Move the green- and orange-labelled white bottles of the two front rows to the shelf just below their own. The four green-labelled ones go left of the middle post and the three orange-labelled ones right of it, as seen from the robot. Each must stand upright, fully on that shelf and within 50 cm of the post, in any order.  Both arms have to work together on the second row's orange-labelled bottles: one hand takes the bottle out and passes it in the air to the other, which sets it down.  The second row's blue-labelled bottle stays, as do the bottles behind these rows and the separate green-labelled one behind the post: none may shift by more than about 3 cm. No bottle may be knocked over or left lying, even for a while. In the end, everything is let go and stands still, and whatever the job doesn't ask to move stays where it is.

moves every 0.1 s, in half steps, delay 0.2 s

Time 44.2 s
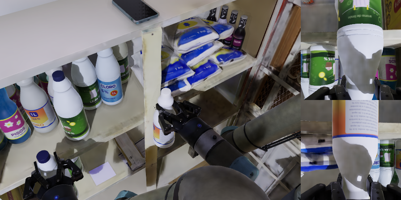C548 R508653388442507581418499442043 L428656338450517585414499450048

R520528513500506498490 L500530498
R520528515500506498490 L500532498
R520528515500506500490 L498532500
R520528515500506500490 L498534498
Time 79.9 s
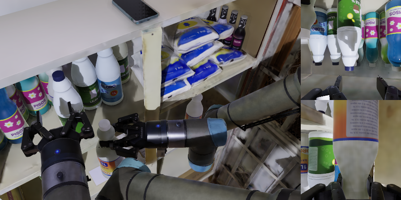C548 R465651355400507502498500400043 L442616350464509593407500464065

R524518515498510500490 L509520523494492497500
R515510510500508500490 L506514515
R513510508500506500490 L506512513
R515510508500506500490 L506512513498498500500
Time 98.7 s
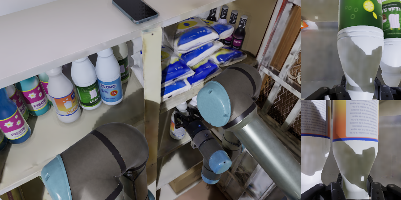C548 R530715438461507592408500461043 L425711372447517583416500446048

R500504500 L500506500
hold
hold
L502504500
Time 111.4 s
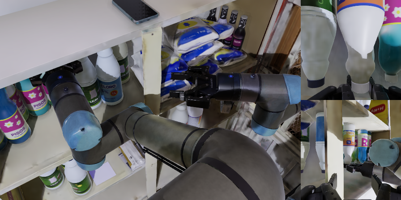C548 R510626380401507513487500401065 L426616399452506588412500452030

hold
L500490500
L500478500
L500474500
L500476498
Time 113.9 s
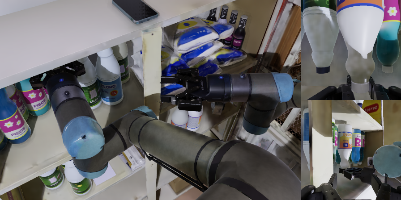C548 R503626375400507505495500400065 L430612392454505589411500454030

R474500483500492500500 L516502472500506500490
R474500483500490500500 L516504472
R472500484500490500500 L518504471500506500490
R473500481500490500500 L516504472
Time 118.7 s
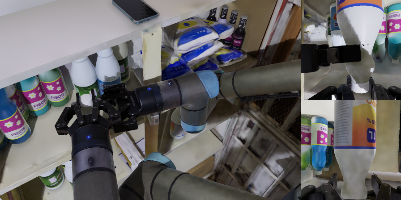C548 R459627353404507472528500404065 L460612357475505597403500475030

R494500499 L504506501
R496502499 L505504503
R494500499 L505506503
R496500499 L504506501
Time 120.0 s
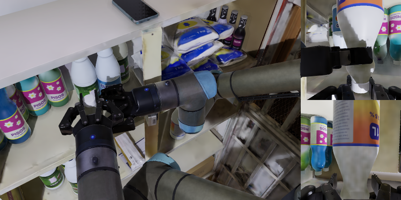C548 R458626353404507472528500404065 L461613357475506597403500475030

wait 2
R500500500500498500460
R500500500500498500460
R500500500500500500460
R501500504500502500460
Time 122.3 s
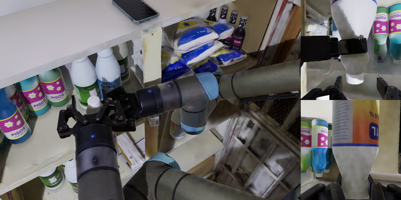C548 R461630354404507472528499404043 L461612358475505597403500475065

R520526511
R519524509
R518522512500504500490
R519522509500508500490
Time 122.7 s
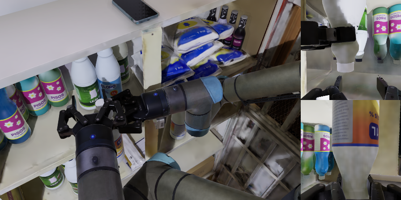C548 R464635357404507473527499404043 L461612358475505597403500475065

R520524511500512500490
R522522511500510502490
R522520511502512502490 L497504510498498498500
R520520511500512500490 L493510521
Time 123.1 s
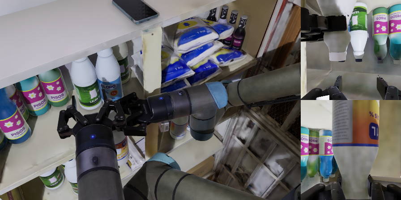C548 R467639358403507478522499403043 L461612358475505597403500475065

R520522511500514500490 L492512529496498499500
R519520509500512500490 L492512527496498499500
R521522509500512500490 L492510529494496499500
R519524509500512500490 L492510527
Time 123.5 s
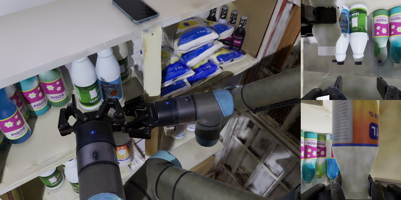C548 R471643361401507485515500401043 L460614361474508596403501474065

R521520509500512502490 L492510527496496501500
R520520511500512500490 L492508527
R519522509500512500490 L490508530496498501500
R519522509500514500490 L490508530
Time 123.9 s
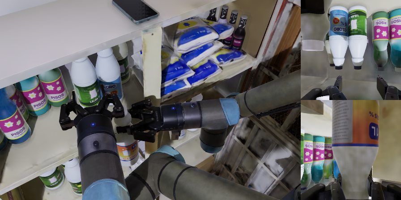C548 R475647363400507494506500400043 L458617367472511595404500471065

R521522509500514500490 L490508530496498501500
R521524509500512500490 L490508530498496498500
R520524511500512500490 L490508530
R519522509500512500490 L490510528498498498500
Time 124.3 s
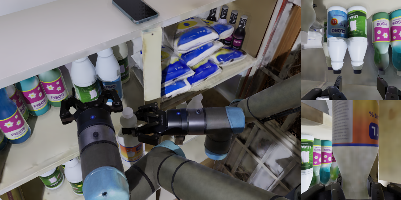C548 R479651365400507502498500400043 L456619372471513595405500470065

R520522511500512500490 L490508528
R519522509500512500490 L490506528498498500500
R520524511500512500490 L488506530498496500500
R519522509500512500490 L488506530
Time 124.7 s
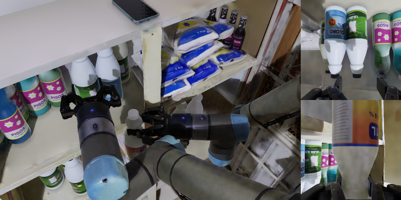C548 R482655367401507510490500401043 L455621377470515594405500469065

R519522509500512500490 L488506530
R517520508500510500490 L489506526498498500500
R517518508500510500490 L491504523
R515514506500508500490 L493504519
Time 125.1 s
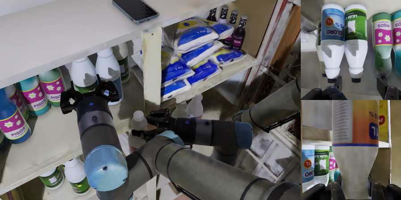C548 R486660370402508518482500402043 L453623382468516593405500468065

R513514506500508500490 L494504519
R511512507500506500490 L494502517
R511512505500506502490 L494500517500498500500
R511510505 L494500513
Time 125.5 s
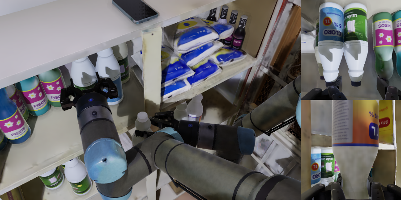C548 R488662371403508522478500402043 L452624385467517593406500467065

R509510505500504500490 L494500513
R506508503500504500490 L493500511
R507506505 L495498511
R506506501500504500490 L497500510
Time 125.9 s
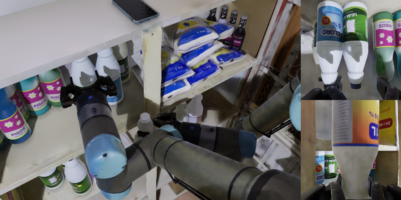C548 R490664372404507526474500403043 L450625388467517593406500466065

R506506503 L497500510
R506506503 L495500509500498500500
R506504501500502500490 L495498507
R504504501 L497498506
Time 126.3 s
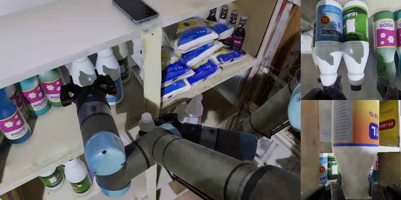C548 R491665373404508527473500404043 L450625389466517593406500466065

R504504501500504500490 L499498506
R504504499 L499498506
R504502501 L497498506
R504504501500502502490 L497498506
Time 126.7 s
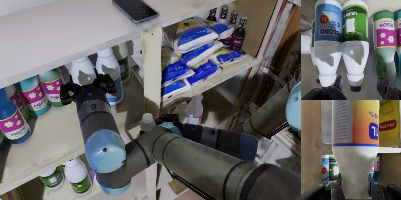C548 R492666373405508529471500404043 L450625390466517592406500465065

R504504501 L497500506
R504504501 L497498506
R502502500500502500490 L497498506
R502502502 L499498504
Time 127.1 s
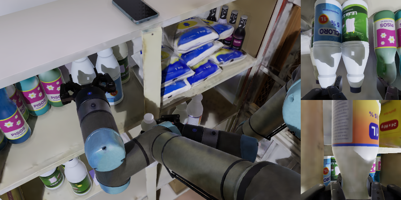C548 R492667374405507530470500405043 L449626391466517592406500465065

R504504501 L499500504
R504504501 L497498505
R504502501 L497498505
L498496502
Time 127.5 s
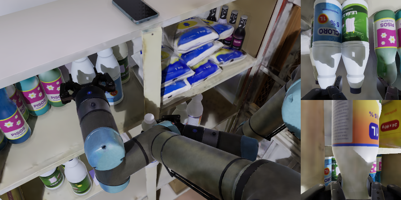C548 R493667374405507531469500405043 L449626392466517592406500465065

hold
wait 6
L498500512
L495500523
L492500533
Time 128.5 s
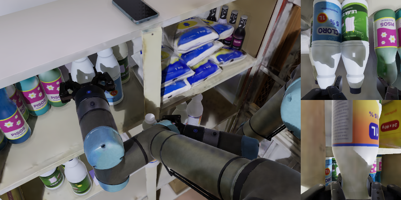C548 R493667374405507531469500405043 L448626392466517592406500465065

L492502533
L492502533498498498500
L492504533
L492502533
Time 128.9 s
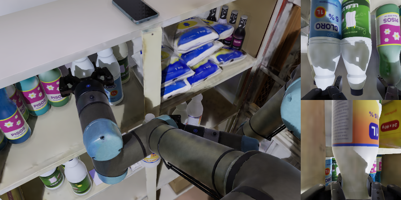C548 R493667374405507531469500405043 L447625398466517592406500465065

L492504529
L492504527
L490504528
L490504530
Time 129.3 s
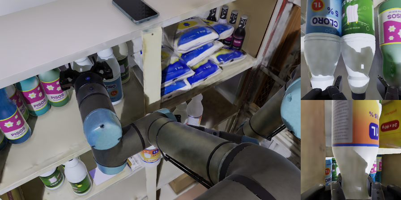C548 R493667374405507531469500405043 L446625403465517592406500465065

L490504528
L491504523
L493504521
L494504519
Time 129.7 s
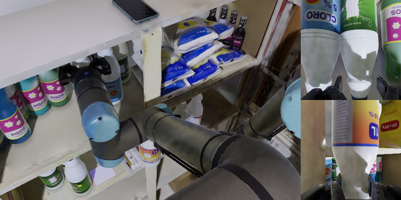C548 R493667374405507531469500405043 L444625408465517592406500465065

L494504517
L494504515
L494504515
L496504515
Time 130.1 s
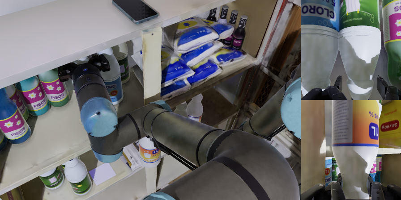C548 R493667374405507531469500405043 L443625411465517592406500465065

L496504513
L495504511
L495504509
L499504506500500500460
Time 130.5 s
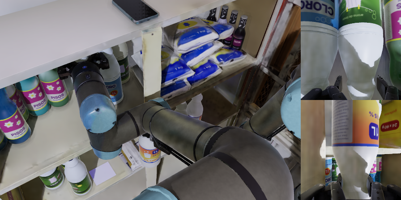C548 R493667374405507531469500405043 L442625413465517592406500465065

L500506502500500500460
L500504502500500500460
L500506500498500500460
L500506500498500500460
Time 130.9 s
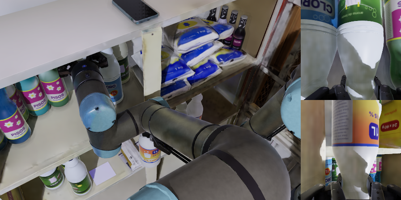C548 R493667374405507531469500405043 L442625414465517592407500464048

L500506500498500500460
L500506500
L500506502
L500506500
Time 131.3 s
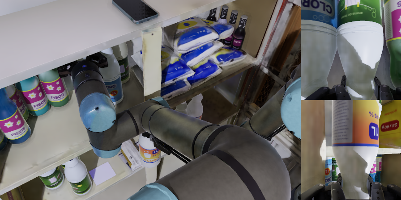C548 R493667374405507531469500405043 L442625414465517592407500464048

L500506500
L500494500
L500482502
L500478502
L500478500
L502486498
L502490498
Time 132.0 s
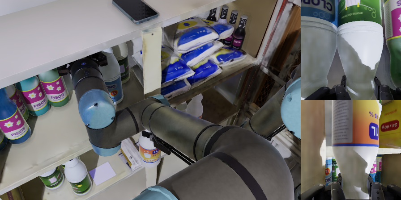C548 R493667374405507531469500405043 L442623414465519592407500464048

L502490498
L502490498
L502490498
L500492498
L500496500
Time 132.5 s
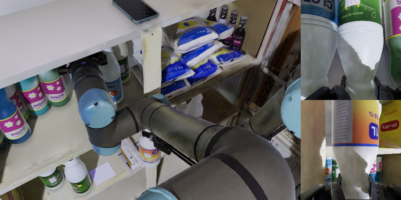C548 R493667374405507531469500405043 L442623414465518592407500464048

hold
hold
R502504502500504500490 L503496490
R505510505500506500490 L505496477
R507514507500508500490 L508496467
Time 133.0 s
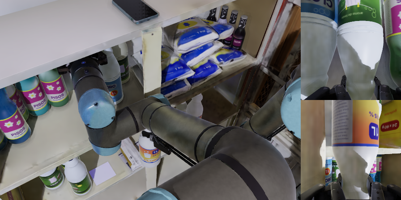C548 R493667375405507531469500405043 L442622414465518592407500464048

R507516507 L508500467
R507514505500506500490 L508500467
R509514505 L506500467
R509514507500506498490 L506500467
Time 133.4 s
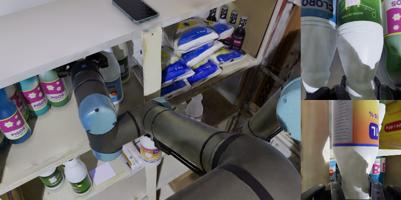C548 R494669376406507535465500406043 L443621409465517592407500465048

R509514507500506498490 L506498469
R507514507500508500490 L508502469
R507514505500506500490 L508502467
R507514505498504500490 L508504467
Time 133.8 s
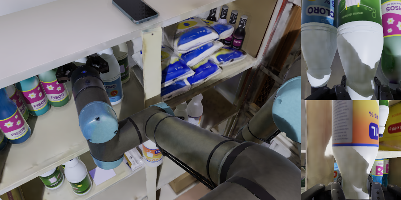C548 R496671377408507539461500408043 L445620402465517592407500465048

R507514507500506500490 L506504467
R509516509500506500490 L506502467
R509514507500506500490 L506504467
R507512507500506498490 L508502467
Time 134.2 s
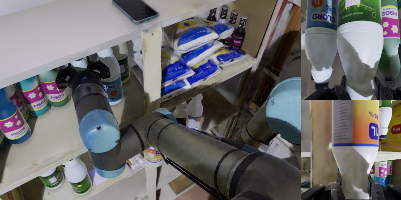C548 R498674379410507543457500410043 L446621396465517592407500465048

R507514507500506498490 L508504469
R507514505500506500490 L508502467
R509516505 L506504467
R509514507500506500490 L506504467
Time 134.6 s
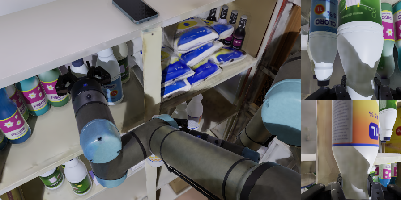C548 R499675380411507545455500411043 L447620391465517592407500465047

R509514507 L506504469
R509514509500506498490 L508504467
R509514507500506500490 L508504467
R507514507500508500490 L508506467
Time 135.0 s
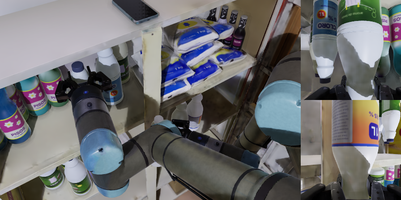C548 R501678381413507548452500412043 L449620385465517592407500465047

R507514505 L506504469
R507514505500504500490 L506506469
R509512507500506500490 L508504469
R509514507500506500490 L508504467
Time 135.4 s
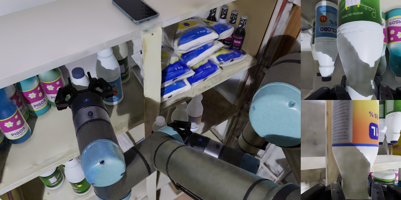C548 R502680383414507551449500414043 L450620379465517592407500465047

R509512505500506500490 L508504467
R507514505500504500490 L506504467
R509514507498506500490 L508506467
R509514507498506500490 L506504467
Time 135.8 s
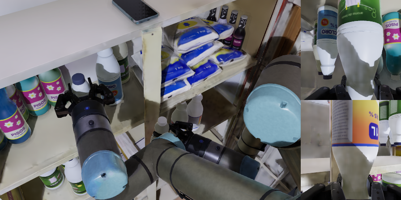C548 R504682384417507555445500416043 L451620373465517592406500465047

R509512507500506500490 L508506469
R509512505500506498490 L506504469
R507514505 L506506469
R509514505500504500490 L506506467
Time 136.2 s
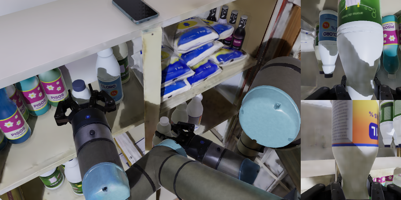C548 R506684385419507558442500418043 L453620368465517592406500465047

R509514507500504500490 L506508469
R509514507500506500490 L504512467
R509512507500506500490 L502514469
R509514505 L502516469
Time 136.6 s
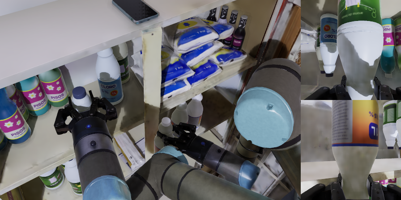C548 R507686387420507560440500420043 L454621362465517592406500465047

R509512505500506500490 L500518474
R509514505 L497524474
R511512507500506500490 L495528476500498498490
R511512507500504500490 L493532481
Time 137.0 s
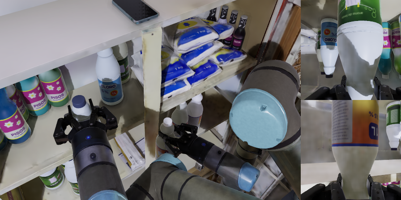C548 R509687388422507562437500422043 L454623357465517592407500465047

R511512507500506500490 L492532485
R509514505 L490534487500498500490
R511514505500504498490 L488534489500496500490
R511512505500504498490 L489536493
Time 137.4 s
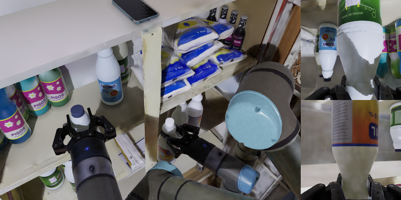C548 R511690389425507565435500424043 L452628354464517592407500464047

R513512506500506500490 L487536494
R511512507 L487536494498498498490
R511512505500504500490 L487536494
R511512505500504498490 L487536494498496498490
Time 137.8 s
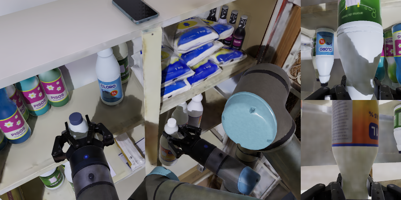C548 R513691390426507567432500426043 L450633352462517591408500462047

R511514505500506498490 L487538492
R510514503 L489536493
R509512505500504500490 L489536493500498498490
R509512509 L489534495
